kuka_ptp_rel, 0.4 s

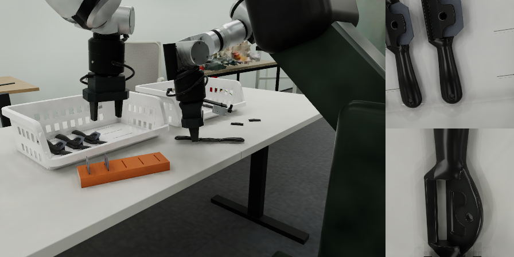R joints -57 -11 77 -73 -41 78 130, 196 19 17, -8 -7 -99, -66 75 0, 20. L joints -35 48 -36 -104 38 82 50, 317 233 106, 11 3 -99, -10 -99 -4, 58. Camera -387 640 307, 66 -69 -30, -73 -69 0

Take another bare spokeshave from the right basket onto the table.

R: PTP_REL {A1 -0.11, A2 0.02, A3 0.13, A4 0.01, A5 -0.08, A6 -0.03, A7 0.12}
R: GRIP(45.7)
L: GRIP(58.1)
